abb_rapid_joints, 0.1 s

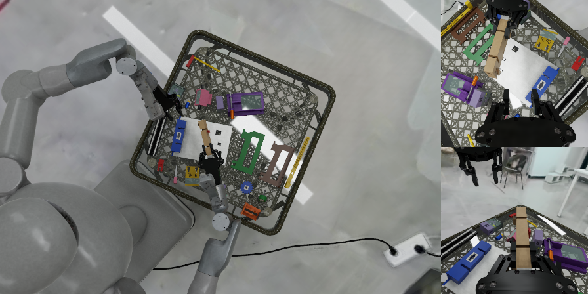R joints 11 43 -31 -96 30 -6 29, 473 -69 178, 54 83 -11, 84 -52 19, 18. L joints -68 41 61 -80 -19 9 -79, 472 87 233, -2 -67 -74, -92 29 -25, 32. Camera 414 -191 1491, 7 7 -99, 71 -70 0
T_ROB_R: MoveAbsJ [10.6,43.1,-31.0,-96.3,29.6,-5.6,28.6], vmax, fine, tool0;
T_ROB_R: g_MoveTo 17.9;
T_ROB_L: MoveAbsJ [-67.6,40.5,61.3,-80.4,-18.7,8.6,-79.2], vmax, fine, tool0;
T_ROB_L: g_MoveTo 31.7;

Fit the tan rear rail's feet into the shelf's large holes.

T_ROB_R: MoveAbsJ [13.5,40.6,-32.9,-94.4,27.2,-7.1,30.2], vmax, fine, tool0;
T_ROB_R: g_MoveTo 0.0;
T_ROB_L: MoveAbsJ [-72.0,37.4,66.0,-76.8,-18.8,6.6,-79.0], vmax, fine, tool0;
T_ROB_L: g_MoveTo 31.1;
